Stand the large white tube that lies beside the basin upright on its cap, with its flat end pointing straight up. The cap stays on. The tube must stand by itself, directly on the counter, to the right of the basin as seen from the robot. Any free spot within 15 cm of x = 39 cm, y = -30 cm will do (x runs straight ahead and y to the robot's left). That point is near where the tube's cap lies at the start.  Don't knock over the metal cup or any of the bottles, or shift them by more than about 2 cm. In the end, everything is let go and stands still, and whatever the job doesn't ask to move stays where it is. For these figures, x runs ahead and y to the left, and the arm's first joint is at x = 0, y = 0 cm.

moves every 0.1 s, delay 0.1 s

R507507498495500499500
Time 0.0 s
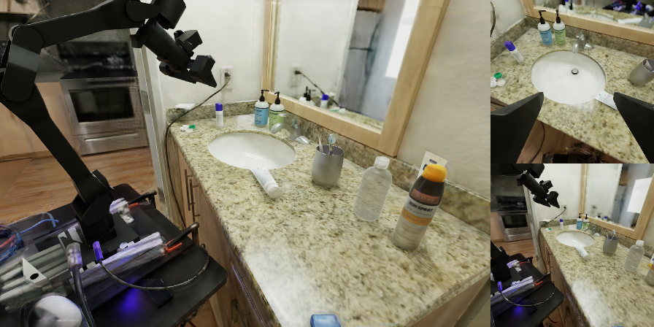C527 R470531430553564556573499432086

R513513495490500498500
R523522491483498498500
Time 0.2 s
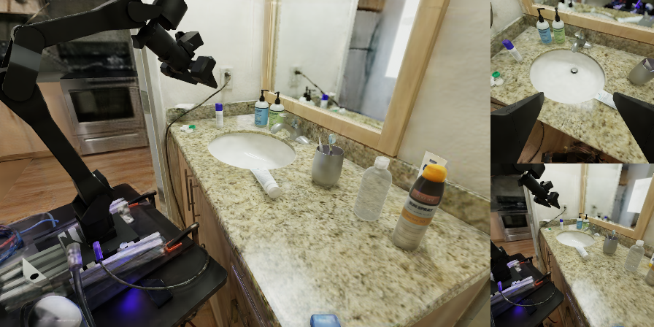C527 R473534429553567552573495432086

R529528489478497497500
R536536486472495498496
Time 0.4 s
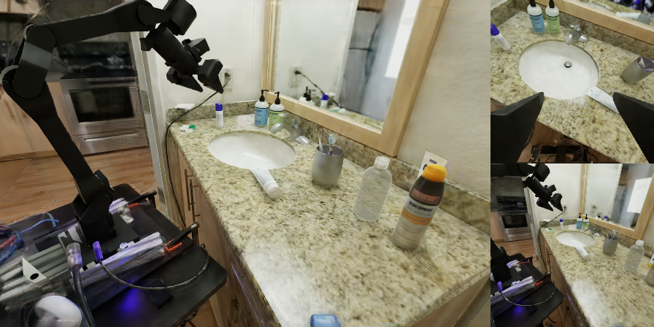C527 R479539427553573543575484436086

R538539485470493499500
R539540484469491502495
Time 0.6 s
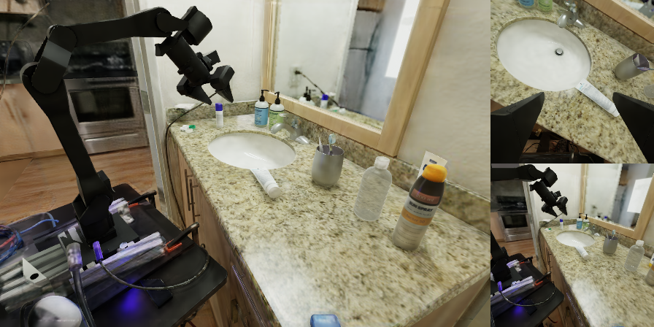C527 R486547423551581529578471444079

R537539484470490503500
R535538485471488505500
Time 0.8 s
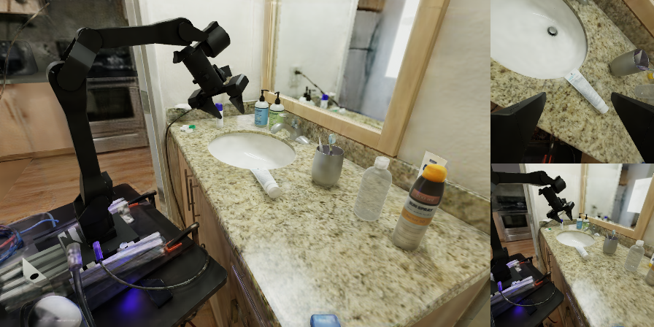C527 R492553421549585519581464454081

R534538484471487507500
R532537484472485509500
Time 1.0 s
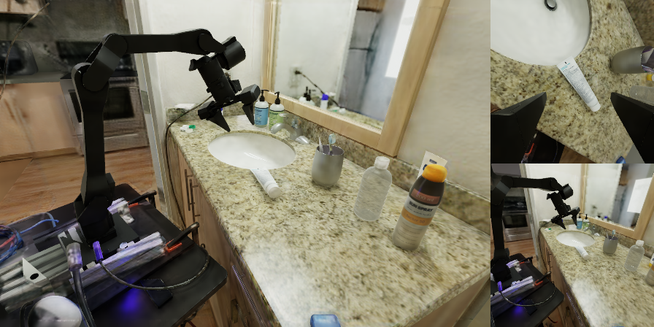C527 R499561418544590505586460469080

R531537485474484511500
R526533486477485511494
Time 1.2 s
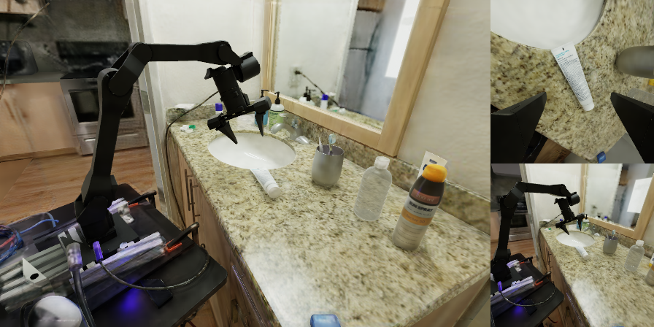C527 R505569415537592492591462486080

R522529488480486511494
R516523491484489509500
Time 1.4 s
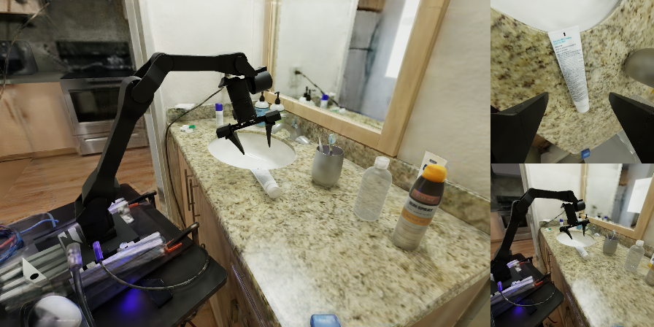C527 R511577411530593479596471505071

R513518492488490508500
R508512494492493506500
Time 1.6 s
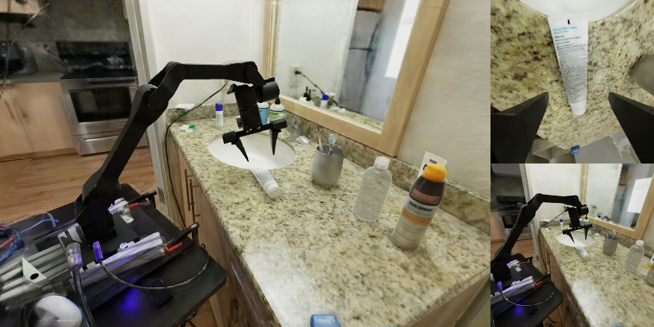C527 R513582410526593473596477514074

R505508497495496503500
R502503499498498501500
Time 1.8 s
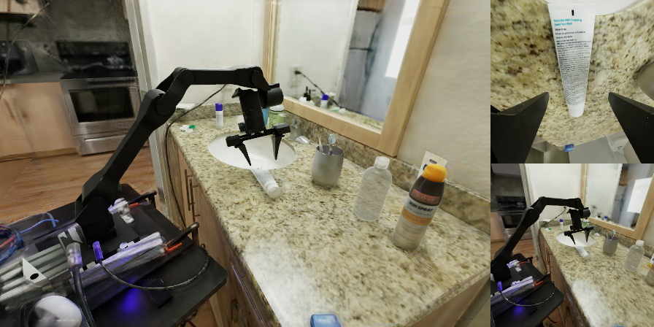C527 R514583408524593470597481518074

hold
hold
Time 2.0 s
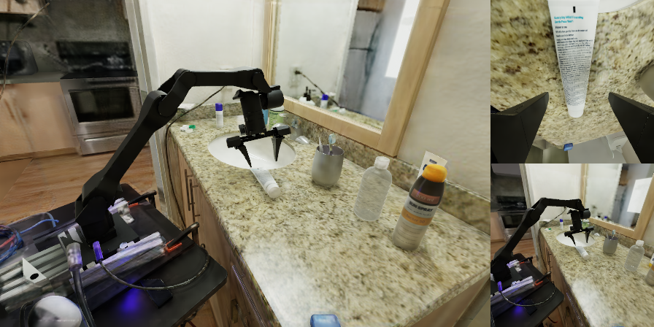C527 R514584409524592470596482519074

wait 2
R502505497499499501500
R503511496498499502500
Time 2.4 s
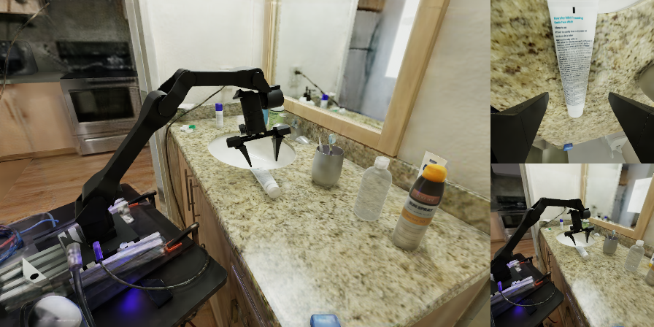C527 R515584409524592470596481519074

R504521493497499504500
R505526491496499506500
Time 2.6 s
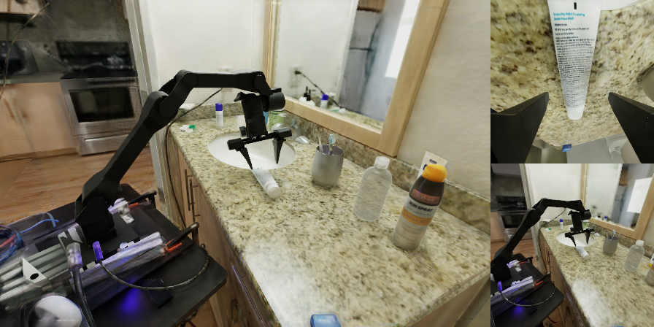C527 R515588407522592468597484520074

R505524491497499505491
R504519492497500504491
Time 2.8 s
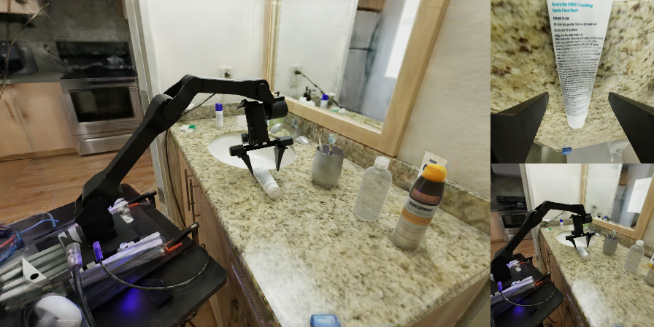C527 R516592406519592467597488521070

R502514494498500503493
R501511497499500503500
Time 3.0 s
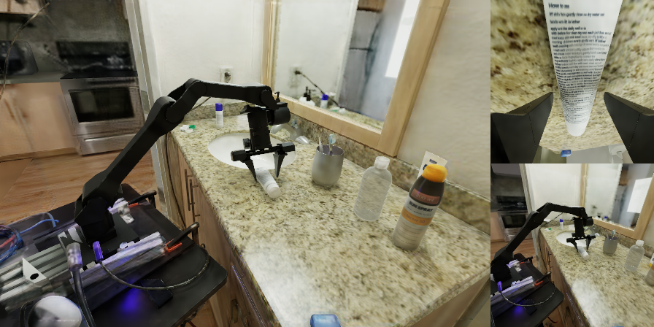C527 R517596404516592465597491521062

R500506498499500502492
R501503499
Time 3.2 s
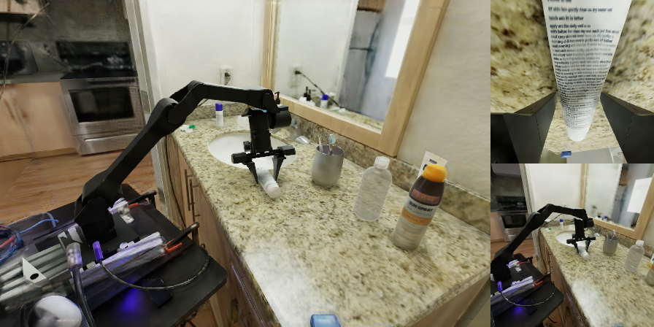C527 R517597403515592465597492521058

R500502499500500500460
R500501499500500500460
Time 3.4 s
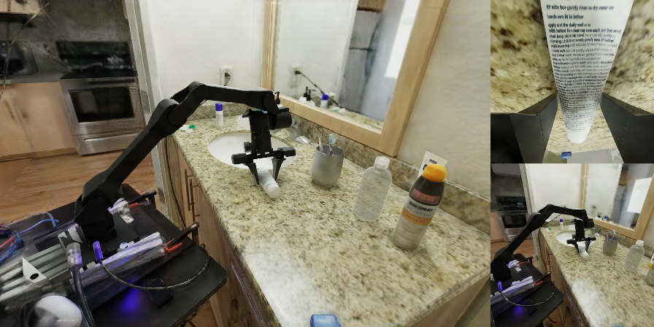C527 R517597403515592464597493521046

R500501500500500500460
R500500500500500500465
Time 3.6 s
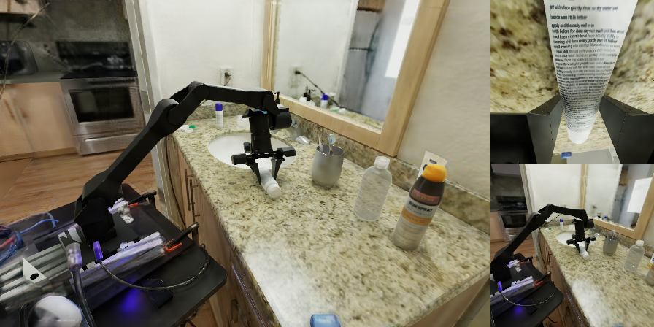C527 R517598403515592464597492521036

R500500500500500500465
R500500500500500500465
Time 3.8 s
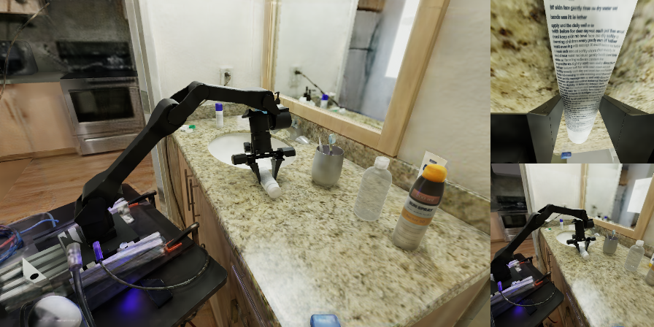C527 R517598403515592464597492521036

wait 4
R500494501503502497490
R500489502505504495490
R501483501510508491490
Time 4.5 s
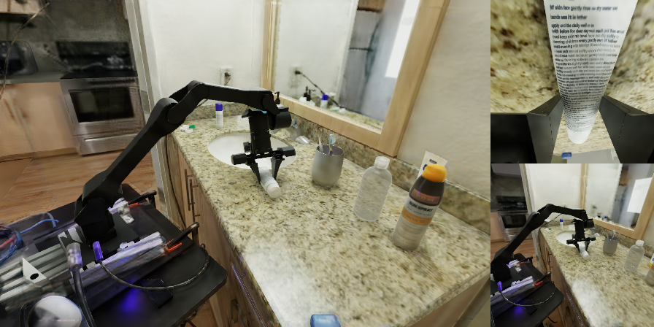C527 R517596404517593467598489519036

R502479500514511487490
R503479498517514485490
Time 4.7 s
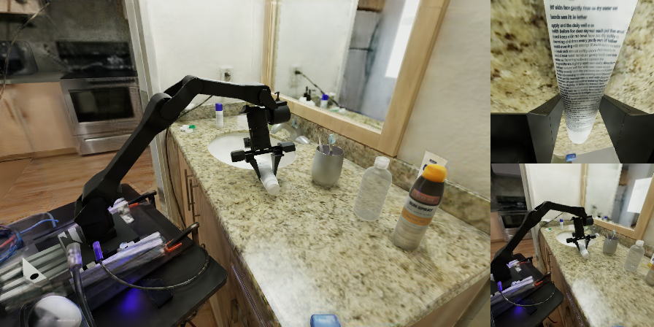C527 R517593404521594472598483513036

R504480496519516485490
R505482494521516485490
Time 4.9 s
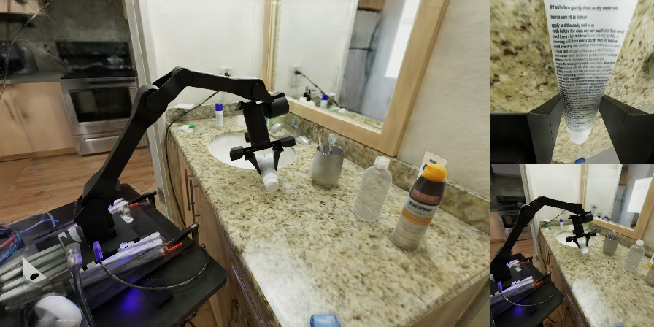C527 R518589403528594480596471500036

R506483493522516485490
R507485492522516486490
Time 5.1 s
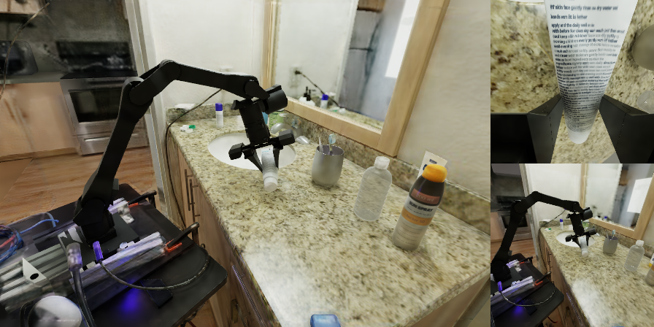C527 R519585402538592493590461480036

R508486491522517486490
R507488491523516487490
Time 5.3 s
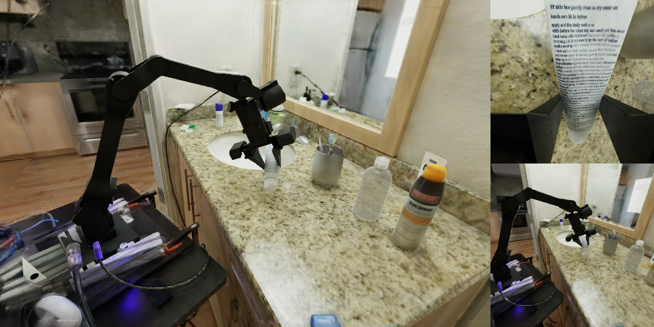C527 R521583400546589501583457464036

R508488491524515487490
R508489490524514487490
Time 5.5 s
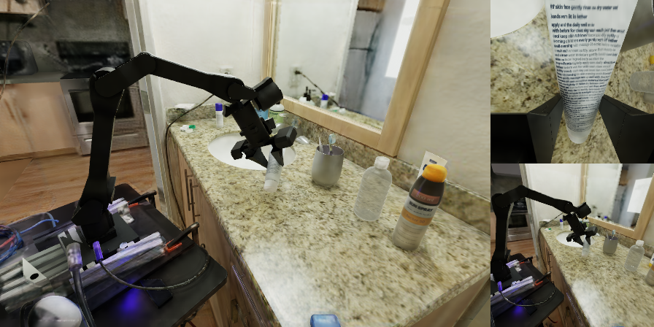C527 R522581399553585507576456452036

R508491489524513486490
R509491489525512486490
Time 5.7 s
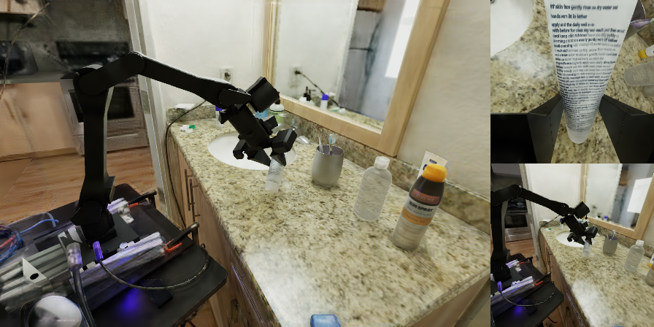C527 R524579396564575516564460434036

R509492488525511486490
R509494487526510487490
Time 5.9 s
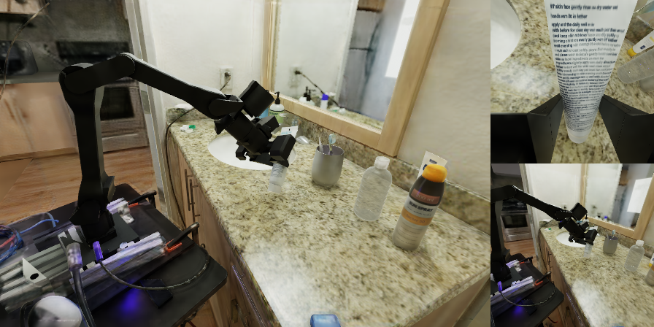C527 R526578394572566522554467423036

R509495486526509486490
R508497488524507487490
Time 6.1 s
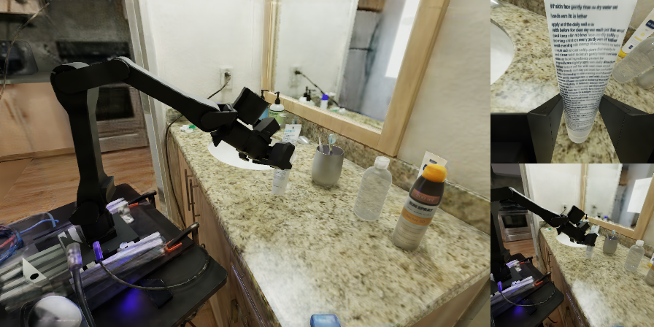C527 R528577391580554528545477414036

R508500488522505488490
R507502491518502489490
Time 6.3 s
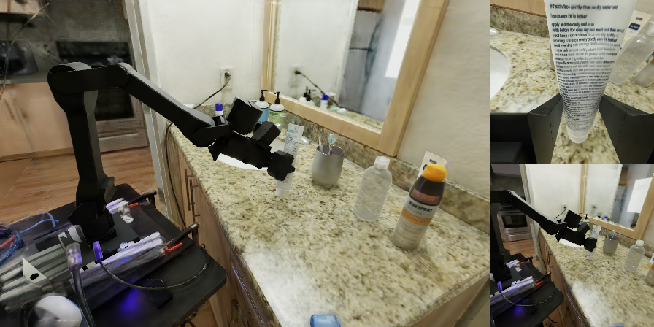C527 R530577389585542531540487409036

R505505492515501491490
R503505495510501494490
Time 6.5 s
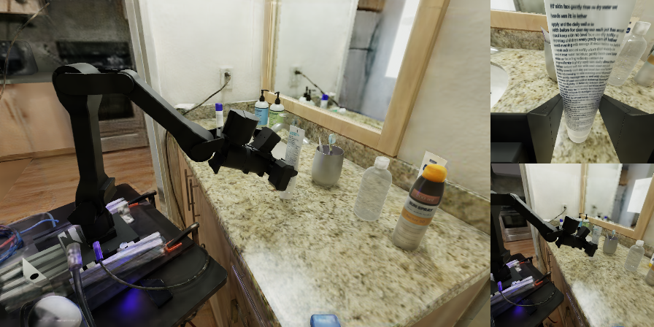C527 R531577387588535534538493408036

R502504497507501496490
R501502498503500498490
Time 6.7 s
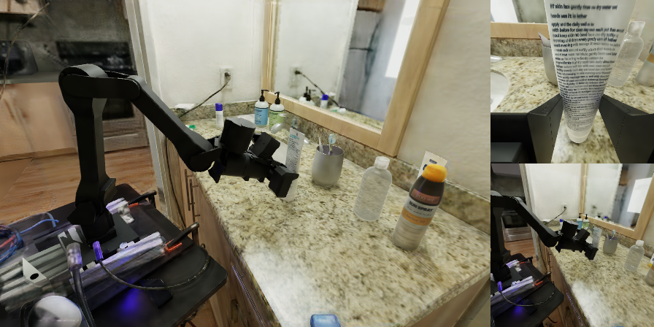C527 R532579386589528535537498407036

hold
hold
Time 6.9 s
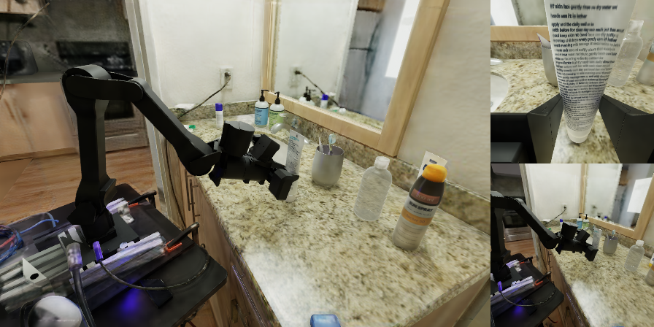C527 R532579386589528536537499407036

hold
hold
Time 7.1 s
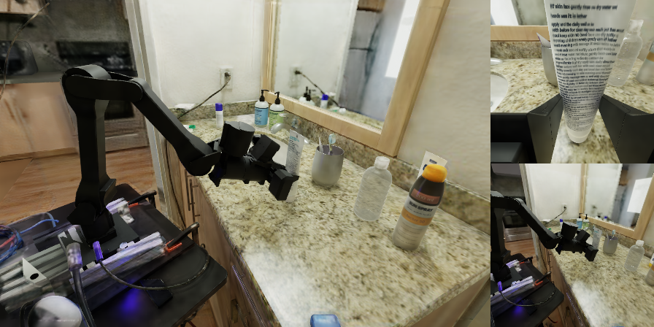C527 R532579386589527536537499407036

R500501500
R500504500
R500505500
R500505500
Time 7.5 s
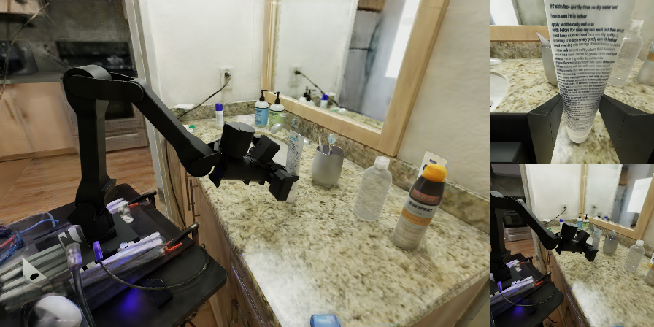C527 R532580386589527536537499407036

R500504500
R500505500
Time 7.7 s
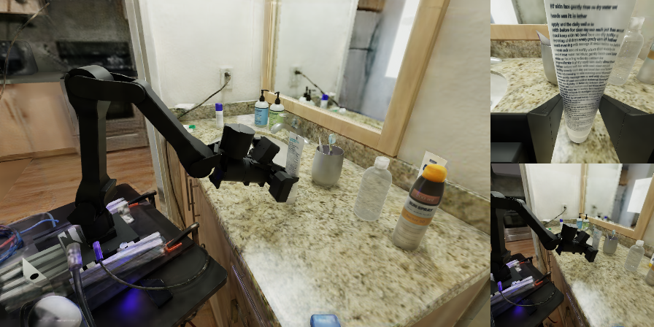C527 R532580386589527536537499407036

R500505500
R500505500
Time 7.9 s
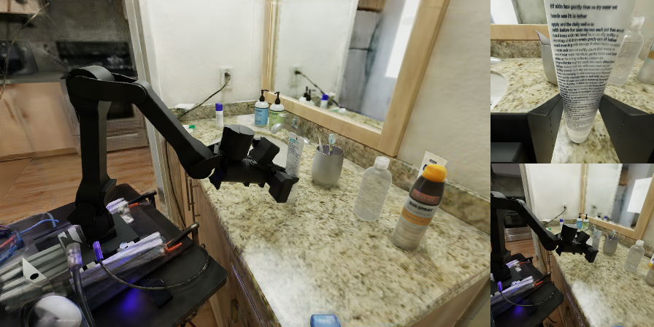C527 R532581386590527536537499407036

R500500500
R500500500
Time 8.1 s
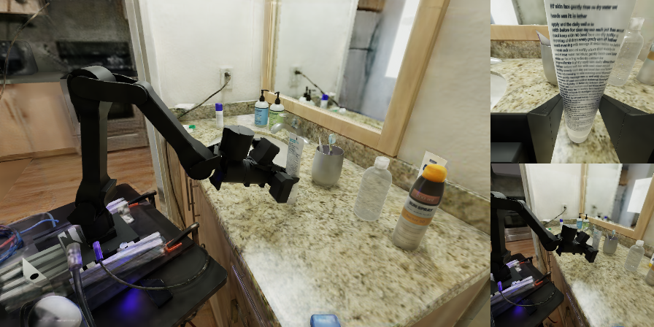C527 R532581386590526536537499407036

R500502500
hold
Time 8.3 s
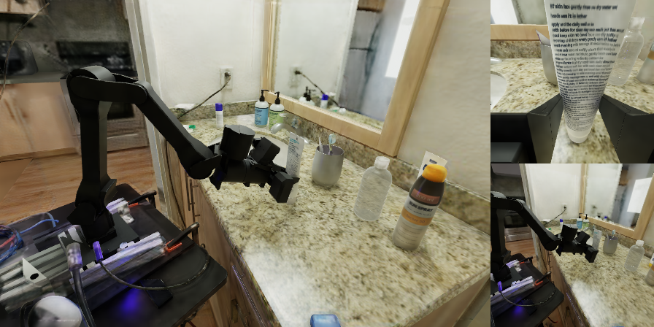C527 R532581386590527536537499407036

hold
R500502500500500500514
hold
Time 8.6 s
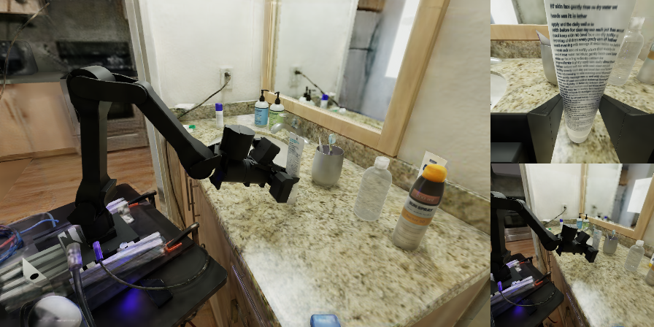C527 R533581386590527536537499407036

R499501500500500500506
R499501500500500500493
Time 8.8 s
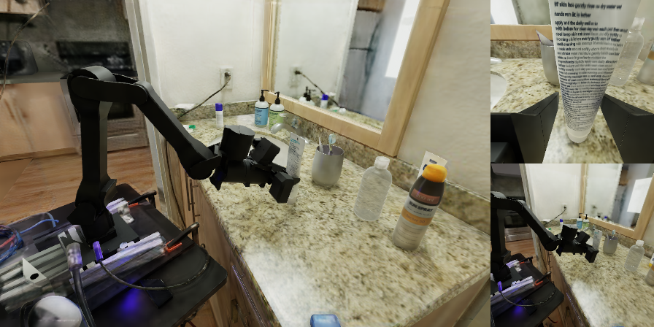C527 R532581386590527536537499407045

hold
hold
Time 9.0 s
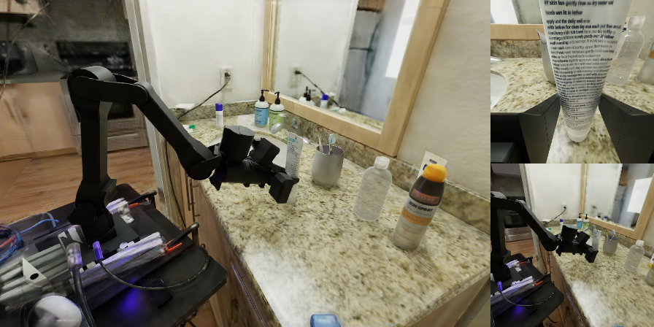C527 R532581386590526536537499407043

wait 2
R500500500500500500504
hold
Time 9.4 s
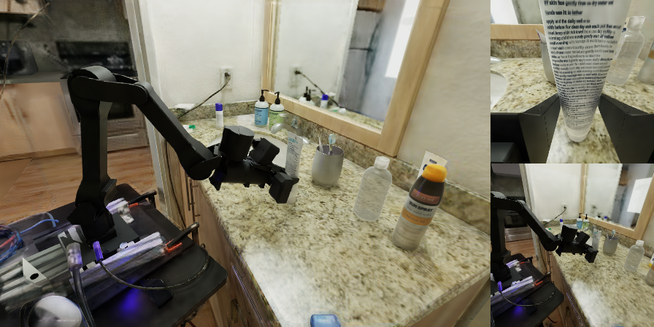C527 R532581386590526536537499407043

R500500500500500500513
R500500500500500500511
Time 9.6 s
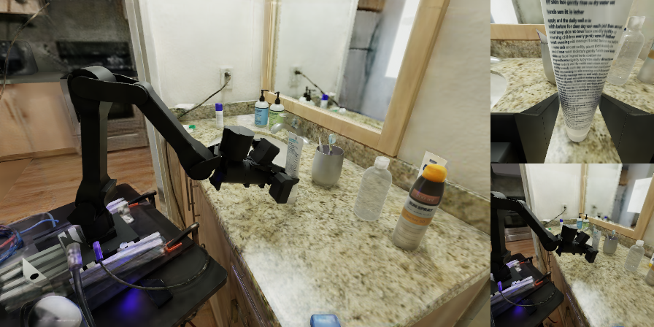C527 R532581386590527536537499407051

R497499499500500500528
R493498497500501500521
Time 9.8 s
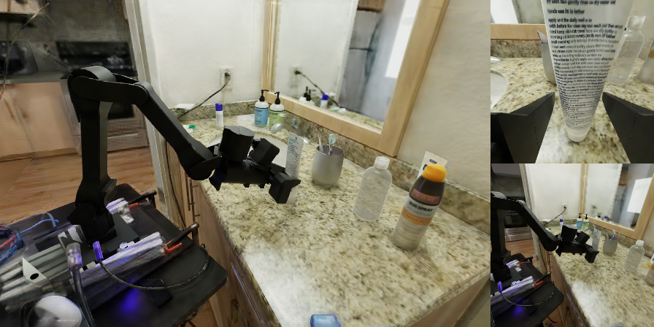C527 R532581386590527536537499407068

R482495493500502503512
R473491488500502504500
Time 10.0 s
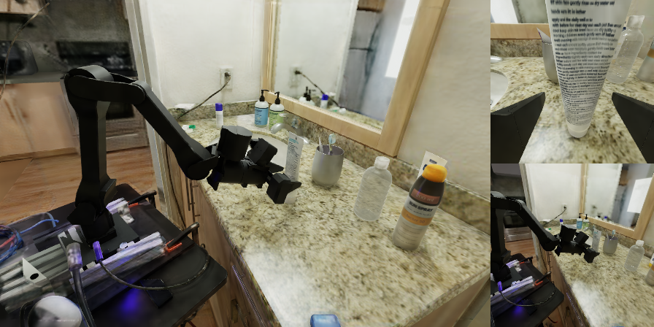C527 R529580385589528535537499407080

R466484485500503507500
R463478484500504509500
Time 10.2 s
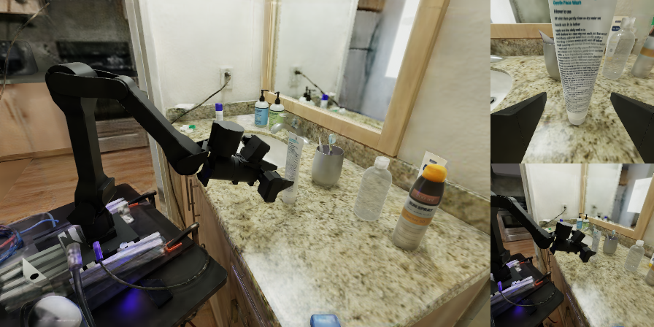C527 R524578383589530533535500406080

R471479488500503509500
R480484493500502507500
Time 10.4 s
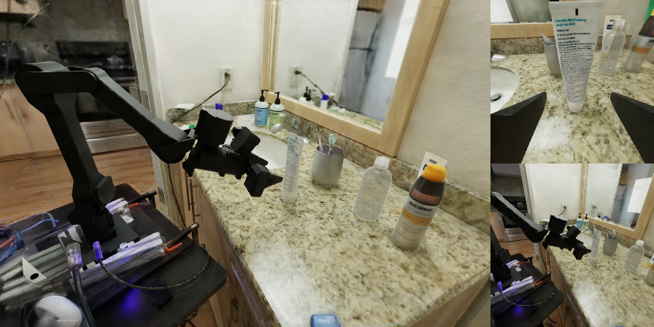C527 R517574380588536532533502406080

R491490497500501503500
R497496499
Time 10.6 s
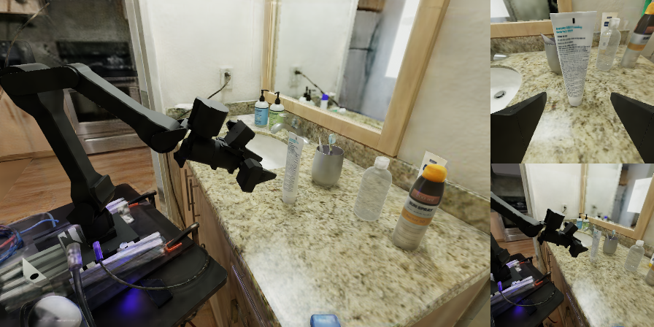C527 R514570379586540531532504405080

hold
hold
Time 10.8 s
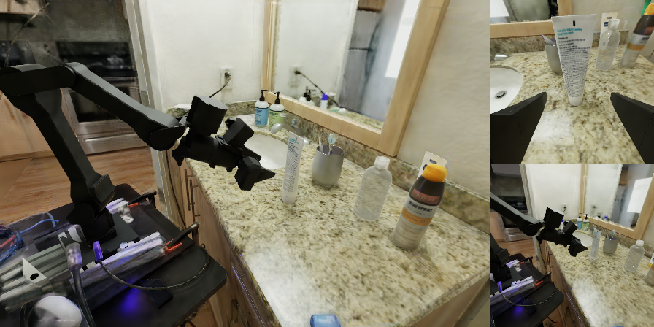C527 R514570379586540530532504405080

hold
hold
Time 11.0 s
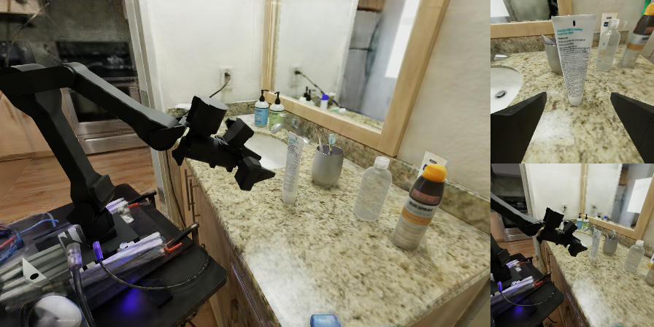C527 R514570379586540530532504405080

hold
hold
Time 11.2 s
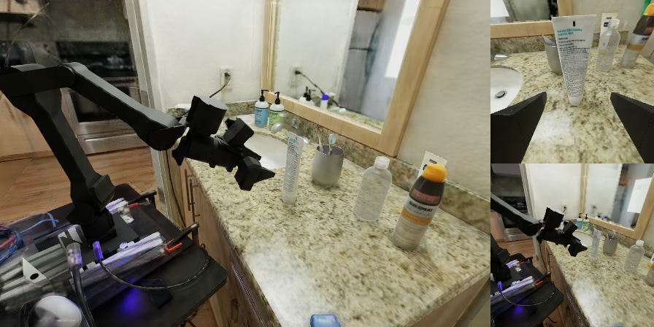C527 R514570379586540530532504405080

hold
hold
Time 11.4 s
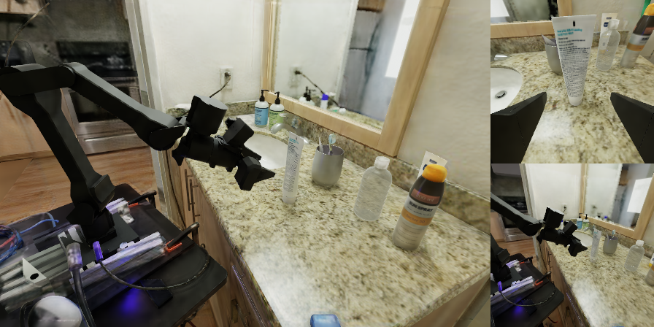C527 R514570379586540530532504405080

hold
hold
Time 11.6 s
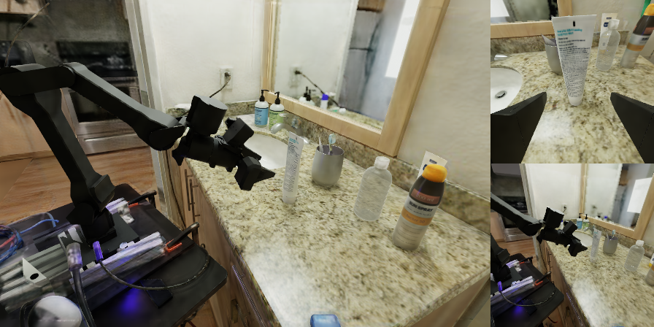C527 R514570379587540530532504405080

hold
hold
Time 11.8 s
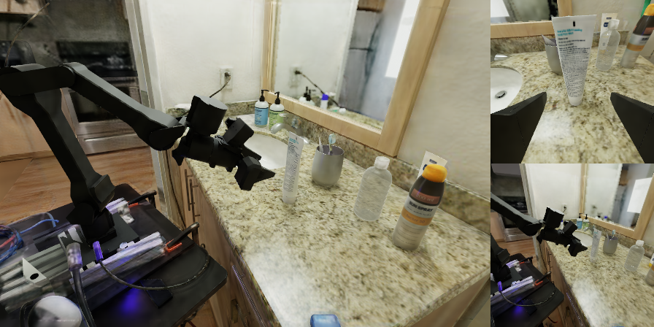C527 R514570379587540530532504405080

done
